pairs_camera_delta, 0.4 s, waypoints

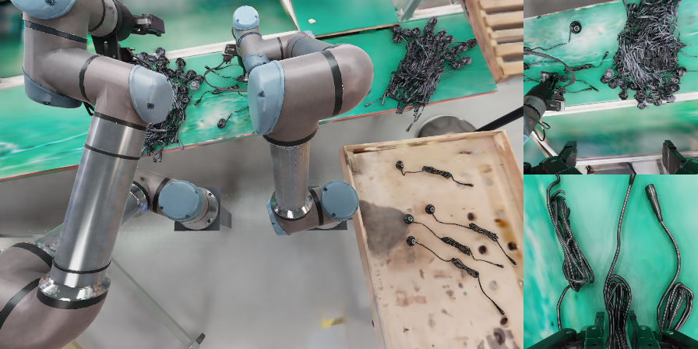R -49 -386 1083, -1 23 97, 14 -96 23, 27. L -291 -340 639, 0 -31 95, -100 2 1, 88. Camera 986, 0 -23 -97

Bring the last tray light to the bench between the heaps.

R: position x=-1 y=-2 z=-10 grip=+19
